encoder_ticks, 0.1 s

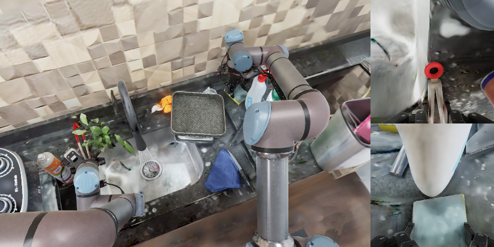R joints 74 -38 57 -93 -101 -29, 731 -427 34, -29 -11 -95, -26 96 -3, 70. L joints 72 -58 127 -193 -71 -12, 630 337 20, 61 15 -78, -6 99 14, 24. Camera 116 80 1025, 47 -17 -86, -34 -94 0
2891,1616,2692,985,902,1722,70,2871,1383,3492,-143,1240,1917,24

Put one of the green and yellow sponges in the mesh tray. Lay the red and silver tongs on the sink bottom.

2890,1620,2687,992,900,1722,29,2871,1386,3489,-144,1240,1917,0
